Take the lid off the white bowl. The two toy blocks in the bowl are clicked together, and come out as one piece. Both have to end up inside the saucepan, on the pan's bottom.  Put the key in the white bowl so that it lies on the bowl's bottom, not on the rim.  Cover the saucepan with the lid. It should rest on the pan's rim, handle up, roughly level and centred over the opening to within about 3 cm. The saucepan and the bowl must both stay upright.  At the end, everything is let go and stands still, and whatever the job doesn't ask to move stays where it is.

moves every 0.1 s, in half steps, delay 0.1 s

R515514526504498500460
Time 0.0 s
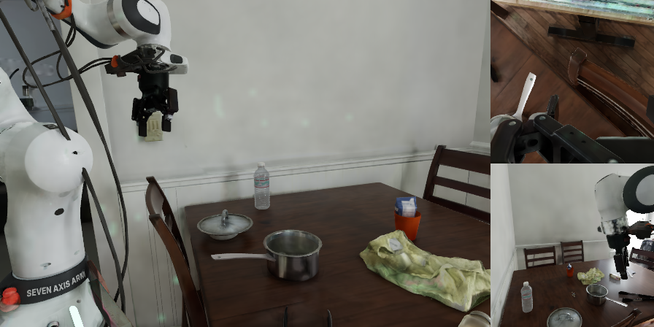C513 R435528448499594467418518554084e385446364

R530526551508496497460
R549550579512492499461
R563570595512490499471
R577586608512484501481
R586596617512480501490
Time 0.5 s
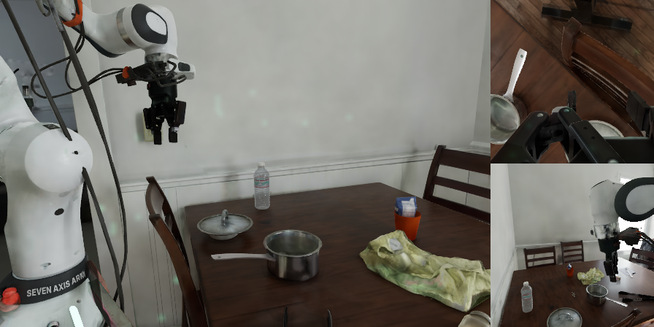C513 R441535459502597475417515553047e390444370

R591598624514478502500
R594598630516476502500
R596596634517474504500
R596596634519474504500
R594598632517474504500
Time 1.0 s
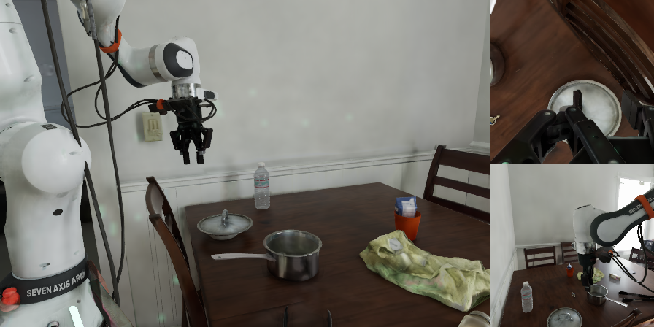C513 R455554481504599488410509543042e405443389

R592600628517476504500
R582604613513478505500
R572606598512482503500
R557602572508484503500
R542598551506486501500
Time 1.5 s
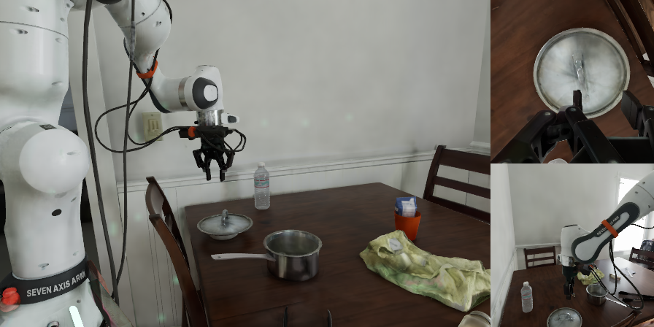C513 R468573501502600499406502533042e421449407

R527582525502490502500
R515570506498492502500
R512542501496494500500
R512518501
R515502504
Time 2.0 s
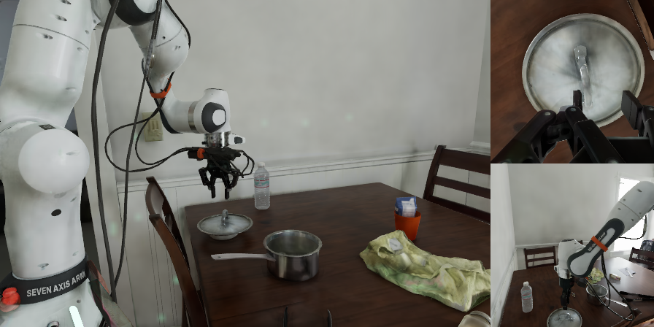C513 R470588504499600500404499529042e429455416

R517494504
R514494502
R514496500
R510498501
R508500499
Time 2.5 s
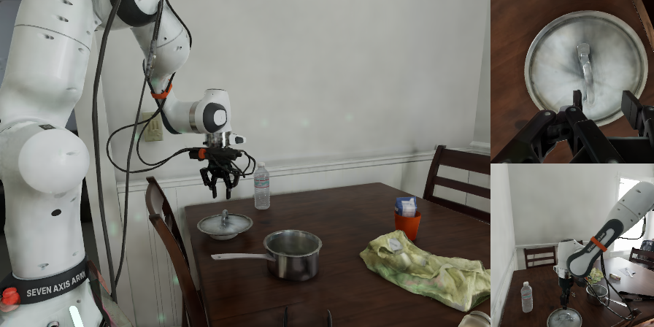C513 R471588505500600500404500528042e430455416

hold
hold
hold
hold
hold
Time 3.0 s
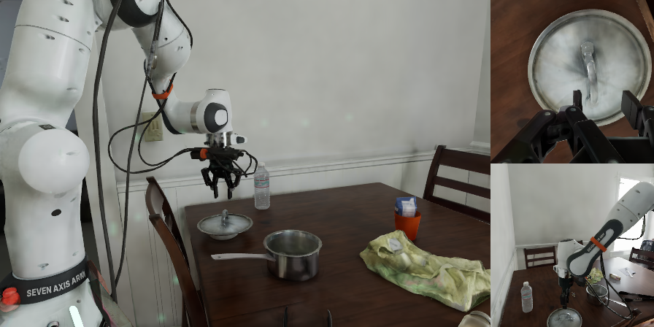C513 R472588505500600500404500528042e430456416

hold
hold
hold
R503526512504484498500
R509554523506468497500
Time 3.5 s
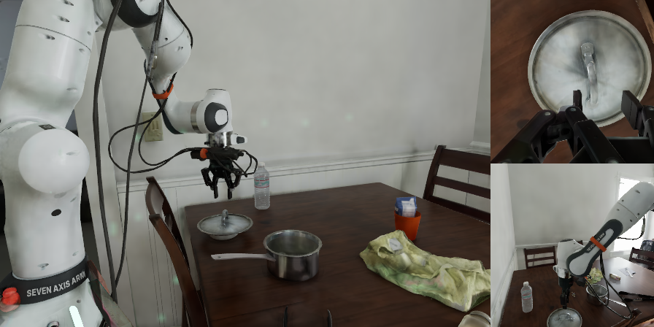C513 R472588505500600499404500527042e430456417

R509580525506472497500
R509596523506484499500
R504590514502492502500
R500576504500496502500
R501546506
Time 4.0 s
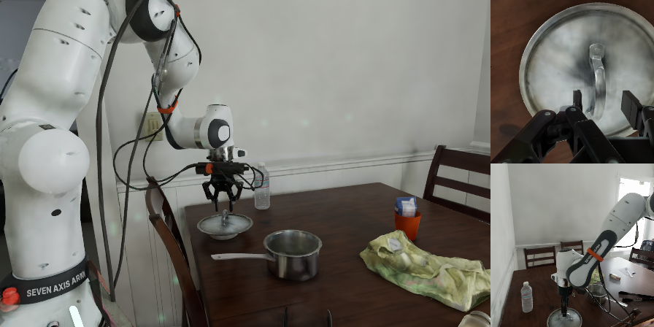C513 R472602506500600499401500514042e435461422

R501520508
R503504512
R503496510
R503496510
R503498506
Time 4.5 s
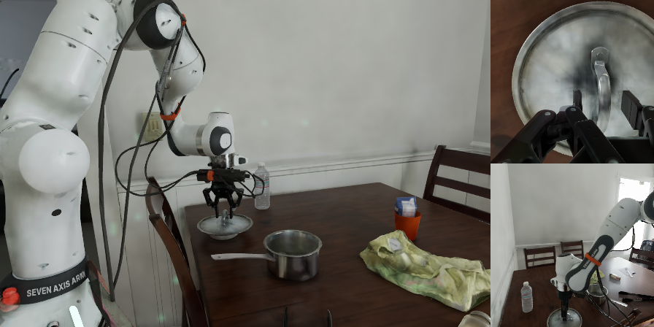C513 R472606506499600498401499514042e437464425

R502498504
hold
hold
R498500496
R498500496
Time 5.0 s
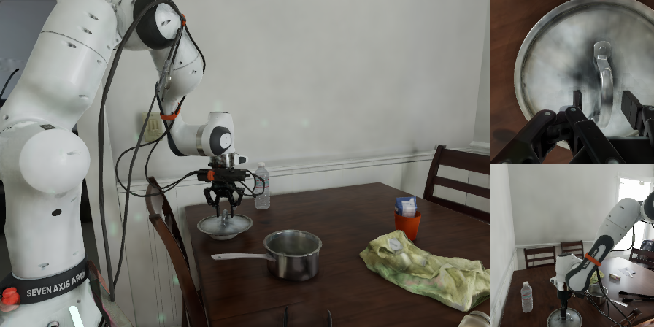C513 R473606507500600500401500514042e437464425

R496500496
R498500496
R498500496
hold
hold
hold
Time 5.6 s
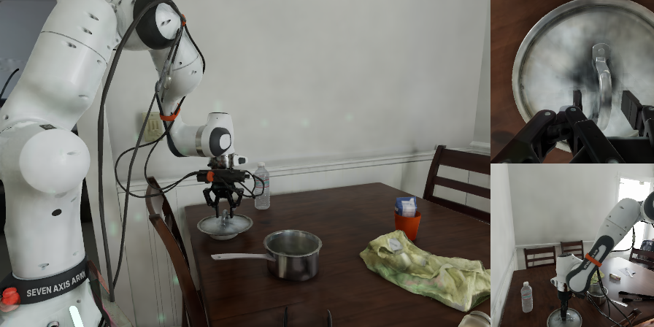C513 R473606506500600500401500514042e437464425

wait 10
R500500500500502500460
R500500500500502500460
R500500500500502500462
R500500500500502500471
R500500500500502500481
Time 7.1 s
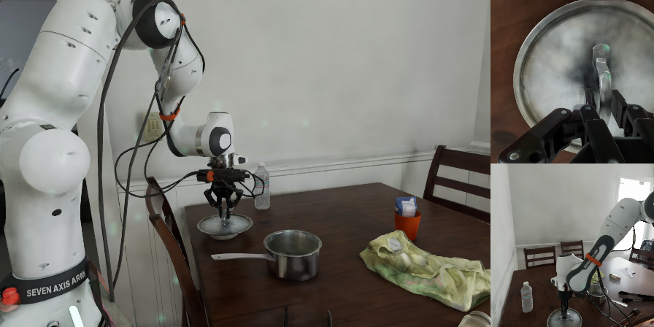C513 R473606506500600500401500514016e437464424

R500500500500502500488
R500500500500500500488
R500500500500500500488
R500500500
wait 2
R500500500
R500474496496500502490
R497450490494500503490
R534432502494500503490
R573420520
R617436539
